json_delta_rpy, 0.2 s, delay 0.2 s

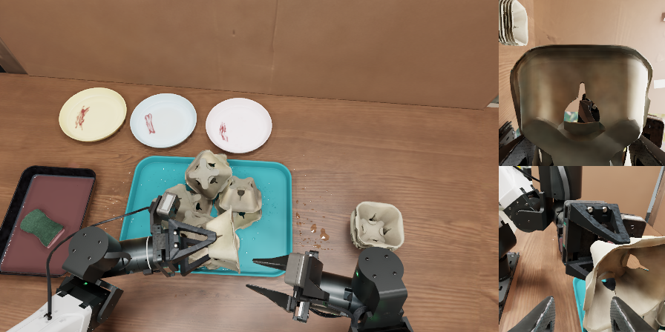R 169 -57 268, 19 97 -15, 98 -17 9, 37. L 219 23 244, 22 -97 4, 3 4 100, 60. Camera 51 -42 847, 47 2 -88, 7 -100 2

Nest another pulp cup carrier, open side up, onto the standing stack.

{"right": {"position": {"x": 1.3, "y": 7.1, "z": -0.4}, "rotation": {"roll": -0.3, "pitch": 0.1, "yaw": 0.0}, "grip": 0.40}, "left": {"position": {"x": -0.2, "y": 0.1, "z": -0.3}, "grip": 0.21}}
